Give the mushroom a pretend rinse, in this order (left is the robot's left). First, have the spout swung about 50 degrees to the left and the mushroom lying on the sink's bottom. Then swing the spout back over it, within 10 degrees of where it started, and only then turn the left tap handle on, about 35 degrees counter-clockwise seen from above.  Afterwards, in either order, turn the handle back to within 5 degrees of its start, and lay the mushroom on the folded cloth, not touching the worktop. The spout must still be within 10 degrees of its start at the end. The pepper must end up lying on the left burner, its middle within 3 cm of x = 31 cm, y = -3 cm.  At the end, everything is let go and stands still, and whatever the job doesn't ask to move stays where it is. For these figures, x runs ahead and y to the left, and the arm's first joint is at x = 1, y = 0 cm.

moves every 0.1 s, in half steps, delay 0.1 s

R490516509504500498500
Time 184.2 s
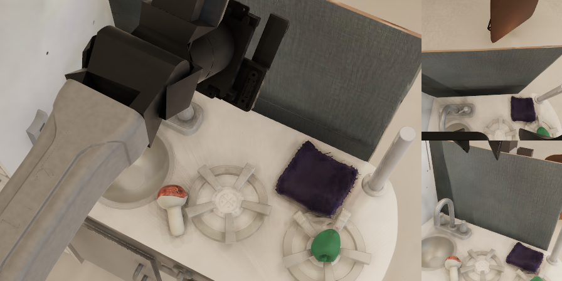C565 R502655343536569563586501449074

R481532517510500495500
R463558518510496495500
R455584512
R460586510502500500500
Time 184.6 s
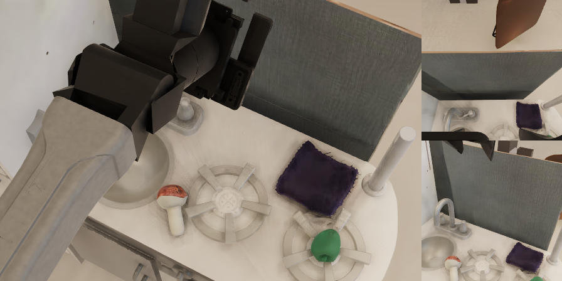C565 R497659346535564568588502453074

R462584510502502498494
R464582510504502498494
R460582508506502498500
R476560505504504498500
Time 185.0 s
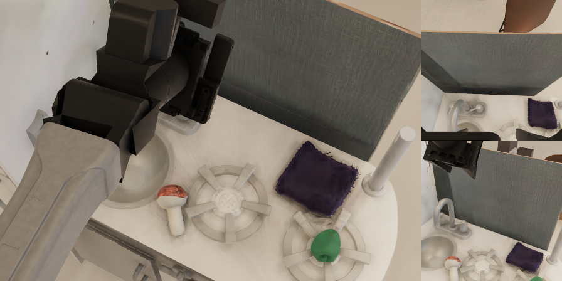C565 R489671347532564570591502458066

R476560505504506498500
R472562507506504498500
R460582506
R472570498
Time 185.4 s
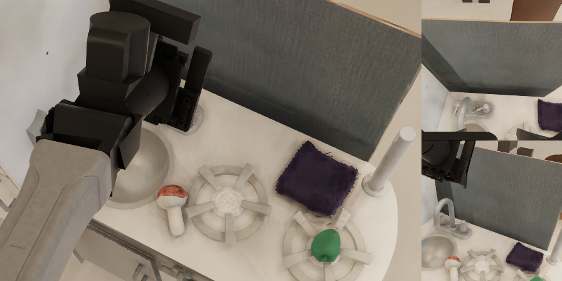C565 R483679349530561573592502460067

R474566501502504498500
R472572505504504498500
R460594504500500498500
R456606502498500500494
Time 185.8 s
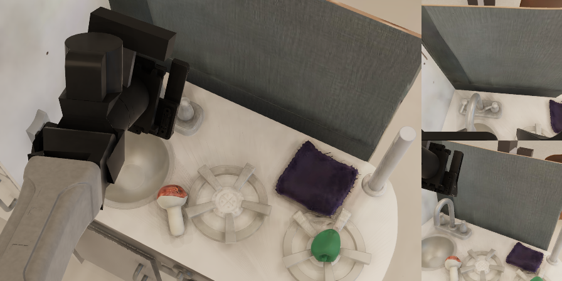C565 R476686351528558576593503463067

R458600506500500500494
R460592510504500500500
R467588518506500498500
R475590523506502498500
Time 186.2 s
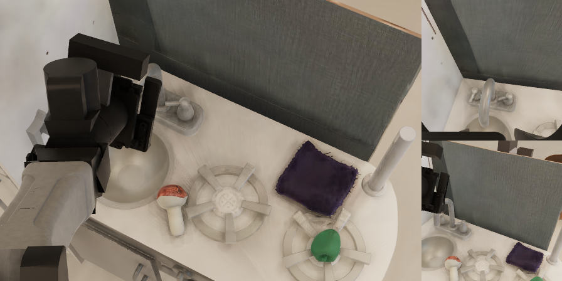C565 R468700353524559577595503469061

R485582523506502498500
R500576532506504496491
R510570540506504496491
R512554531506506496500
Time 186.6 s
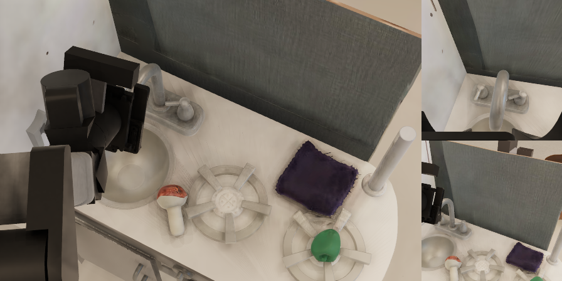C565 R464713357523559578596503470052

R506532544512504495488
R497510560520504495485
R485504565524502495493
R477506553524500495500
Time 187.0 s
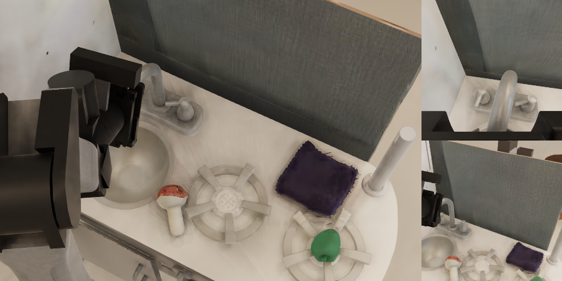C565 R464719364523555580595504470036

R472506536520498495500
R481506523514500495500
R489508517512500495500
R491512513510500495500
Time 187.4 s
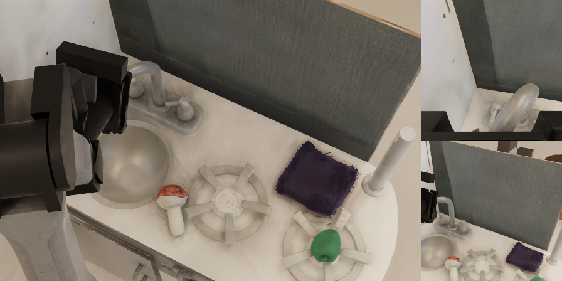C565 R459719371521546586596506473034

R491518511508500496500
R490520507508500496500
R490520507506500496500
R490520505506498494500
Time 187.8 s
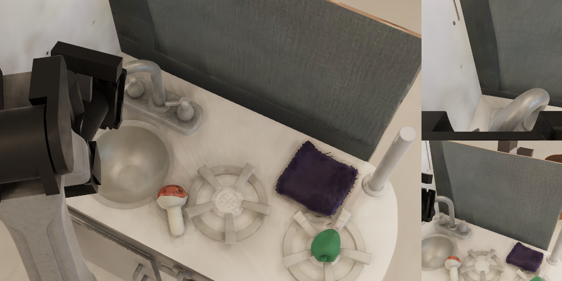C565 R457719374520540589596508475034

R490520505504498494500
R494520500
R498518496
R502518492
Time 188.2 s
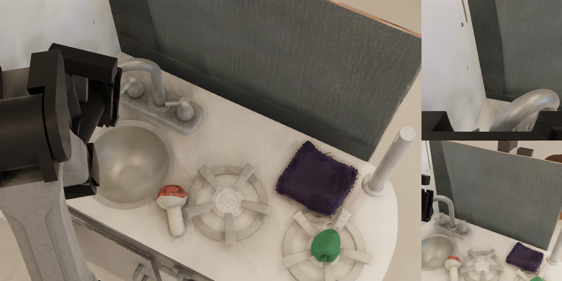C565 R455719376519537591597508477034

R503520490496502496500
R503522490496502496500
R503522490496502496500
R503522488494502496500
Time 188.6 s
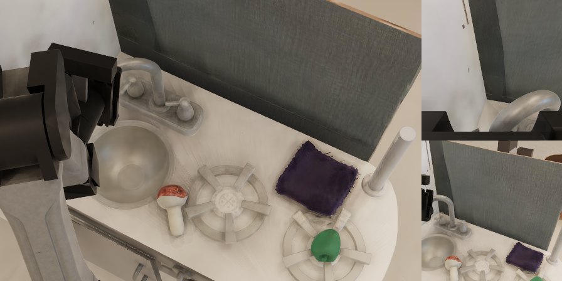C565 R455720376519536591597508477034

R503516490496502496500
R504510492
R504508494
R504506494
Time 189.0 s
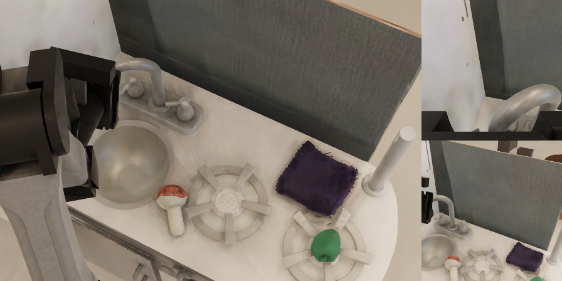C565 R455721375520537591597507476034

R502504494
R502504496
R502504496
R502504494
R500504494
R500504496
hold
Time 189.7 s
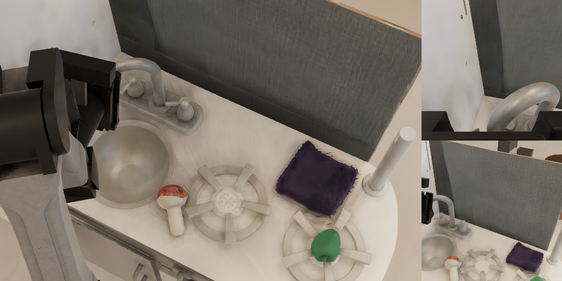C565 R455722375520537591597506476034

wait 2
R499500490496500500500
R499500480
R499500452490494499508
R498496432486488499508
R506486424486480497510
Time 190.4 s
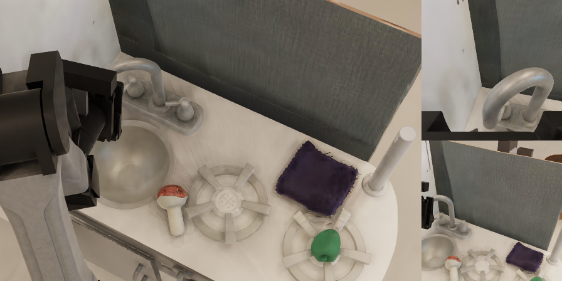C565 R456724369520541589597504476040

R508482427488472497506
R510490433486468497500
R522500433484470497506
R525502435484468497506
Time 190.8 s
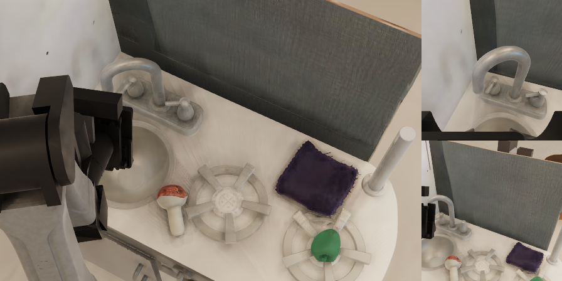C565 R460723355514548587599499484049

R526504430482468497500
R515504445484470499500
R517504445486470499506
R521506441484470501506
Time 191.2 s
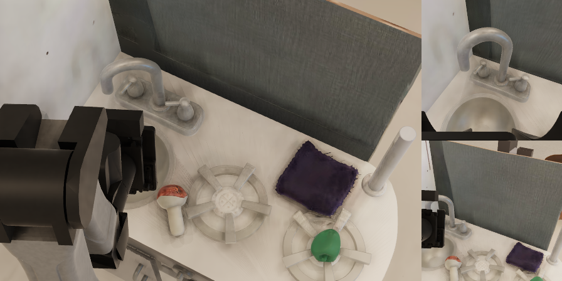C565 R467723346508553584600496493055

R532508426482470499500
R515506445486474501500
R507508450486472501507
R505510452486472503507
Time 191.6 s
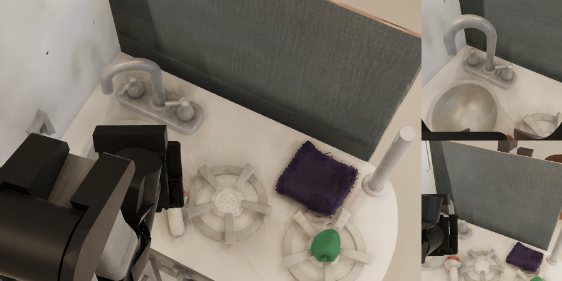C565 R475723337505557582600494499061

R513508449488476503500
R510508453490480503500
R496510460490480505500
R486508471492482506500
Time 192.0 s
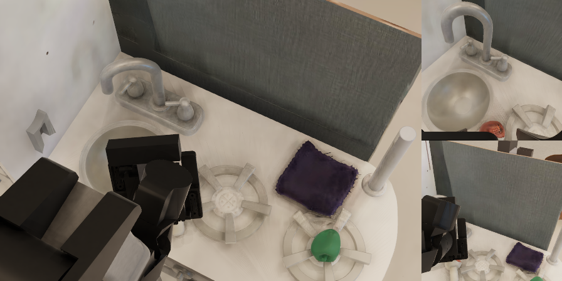C565 R480723332501560580600492504067

R487510479494484506500
R489512485494488506500
R493514488496490506500
R495516488494492506500
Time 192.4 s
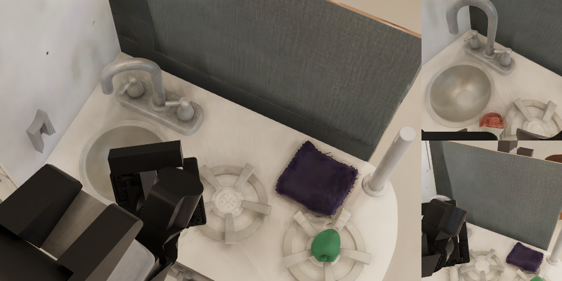C565 R481724329498563578599492509067

R499514490496492504500
R504508496500494504500
R502504500502494504500
R500498508504494502500
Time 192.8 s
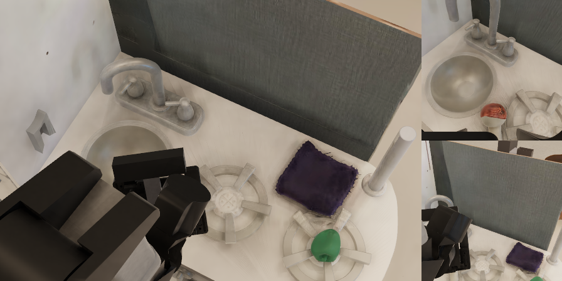C565 R481728326496566575599494511067

R501490514506494502500
R501486516508496500500
R501486516508496502500
R503486516508496502500
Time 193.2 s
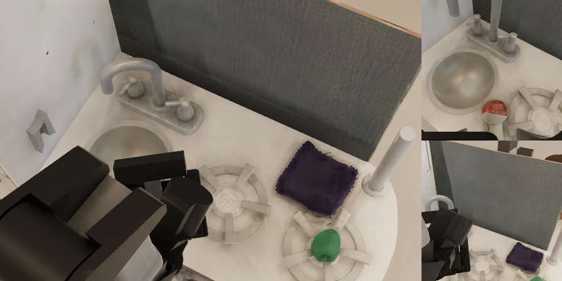C565 R481729325495567574599495511067

R503486516508496500500
R505488514506498500500
R507490512
R506492508
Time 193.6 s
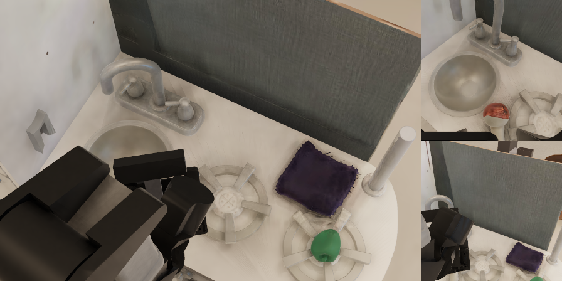C565 R480728326493565575599496513067

R504494504
hold
hold
R498504496
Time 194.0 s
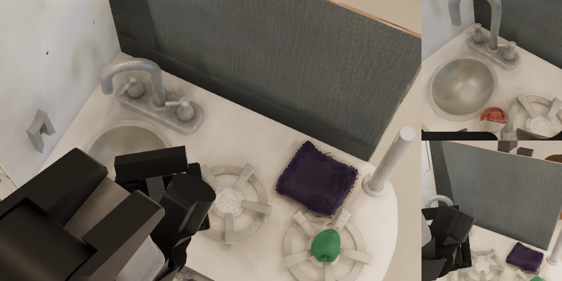C565 R481727328494564577599494513067

R498504496
R498504496
R498504496
R498504496
R498504496
R498504496
R498504496
R498504496
R498504496
R498504498
R498504496
R500504496
R504514508496500498500
R509524520494500496500
R511532527492500494495
R516524537495500490495
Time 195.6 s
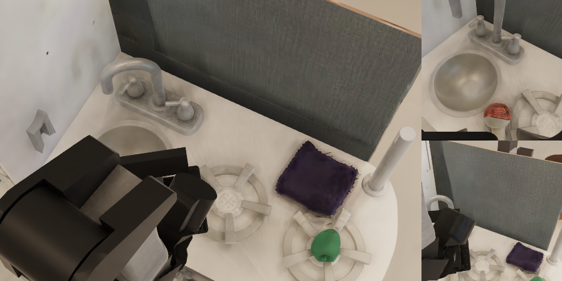C565 R480731327491568573599498514065

R520516539499500488500
R520508533501502490500
R519508527502504492500
R515508523500504492500
